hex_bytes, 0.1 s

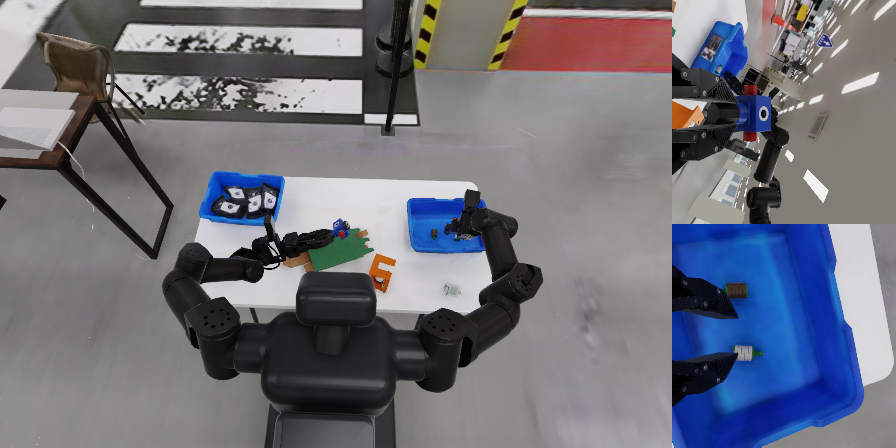R 454 1253 684, 10 93 34, 96 -1 -27, 40. L -30 1095 586, 97 -22 13, 2 -44 -90, 25. Camera 1323, -1 86 50, 100 1 0

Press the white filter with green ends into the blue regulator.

80082E8068058108189C4800800800800800800FFF
